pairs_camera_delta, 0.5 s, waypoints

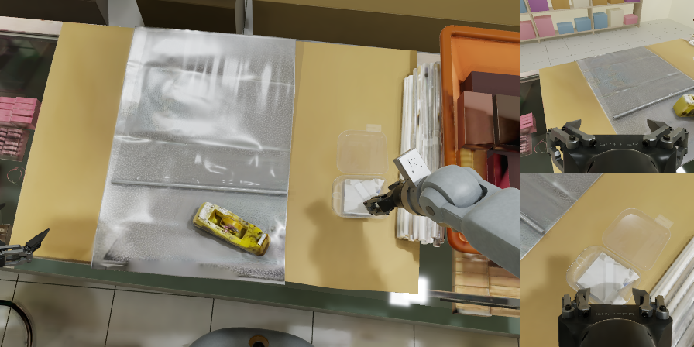R 260 49 1123, -18 4 98, 84 -51 18, 66. L -442 80 959, 38 -48 79, 88 45 -15, 102. Camera 1155, 0 -33 -94

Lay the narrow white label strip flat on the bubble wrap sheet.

R: position x=-8 y=+9 z=+52 rotation rx=+0.2 ry=+0.0 rz=+0.1 grip=-40
